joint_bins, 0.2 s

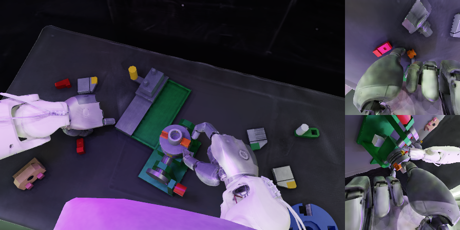R joints 4 -14 65 124 -131 30 -31, 387 9 171, 21 69 -70, -95 30 1, 30, tips -45 -74 199, -41 -110 199, -21 -75 99, -2 -79 92, 15 -87 82. L joints 85 -63 -28 89 -140 -9 7, 432 287 13, 21 15 -97, 72 -69 5, 34, tips -48 75 198, -46 119 199, -20 75 102, 0 77 96, 19 83 84. Camera 187 3 796, 38 9 -92, 24 -97 0

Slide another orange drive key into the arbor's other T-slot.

128 128 128 128 128 128 128 85 128 128 128 128 128 128 128 128 128 128 128 128 128 128 128 128 129 128 126 129 128 130 0 133 136 124 131 120 125 128 128 128 128 128 128 128 128 128
